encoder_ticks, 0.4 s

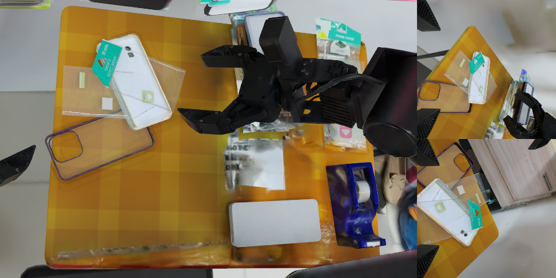R joints -32 -46 44 -119 -53 53 15, 403 -3 102, 22 73 -65, 87 -44 -21, 103. L joints 46 57 31 -134 37 28 -37, 344 247 139, 45 -64 -62, -82 -57 0, 103. Camera 154 194 903, 19 -27 -94, -6 -96 27
1687,1526,2546,693,1439,2648,2224,103,2569,2700,2403,524,2468,2369,1621,103

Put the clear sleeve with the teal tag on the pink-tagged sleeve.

1631,1574,2609,789,1515,2602,2322,103,2569,2700,2403,524,2468,2369,1621,103
